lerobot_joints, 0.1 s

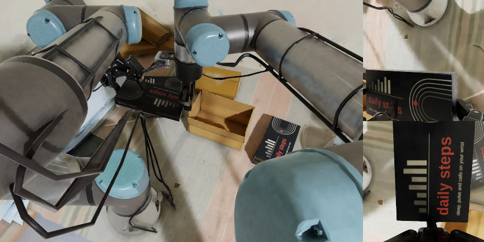R joints 146 -57 66 -96 -90 116, 280 357 190, -3 -2 -100, 87 50 -4, 1. L joints 133 -116 127 -97 -116 15, 193 508 216, 25 -38 -89, -43 78 -45, 88. Camera -117 -1 702, 49 47 -73, 69 -72 0
{"right_j1.pos": 146.0, "right_j2.pos": -57.4, "right_j3.pos": 65.7, "right_j4.pos": -96.1, "right_j5.pos": -89.6, "right_j6.pos": 116.3, "right_grip.pos": 1, "left_j1.pos": 132.9, "left_j2.pos": -115.6, "left_j3.pos": 127.5, "left_j4.pos": -97.0, "left_j5.pos": -116.3, "left_j6.pos": 15.2, "left_grip.pos": 100}

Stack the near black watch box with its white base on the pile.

{"right_j1.pos": 144.5, "right_j2.pos": -62.6, "right_j3.pos": 71.5, "right_j4.pos": -97.9, "right_j5.pos": -87.0, "right_j6.pos": 123.9, "right_grip.pos": 0, "left_j1.pos": 128.7, "left_j2.pos": -113.5, "left_j3.pos": 123.4, "left_j4.pos": -92.0, "left_j5.pos": -116.6, "left_j6.pos": 20.7, "left_grip.pos": 100}
